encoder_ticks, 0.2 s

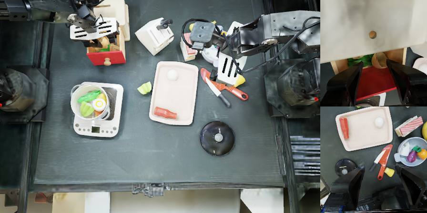R joints -1 -20 28 -5 67 21, 14 -170 204, 9 23 -97, 94 -33 0, 61. L joints 28 0 37 1 38 -66, 160 160 72, 12 -22 -97, 3 -97 23, 48. Camera -230 -19 806, 22 1 -97, -2 -100 -1
2040,1821,2372,1991,2806,2290,61,2366,2051,2466,2062,2483,1298,48

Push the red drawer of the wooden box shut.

2040,1821,2372,1991,2806,2290,62,2366,2055,2468,2065,2483,1298,48
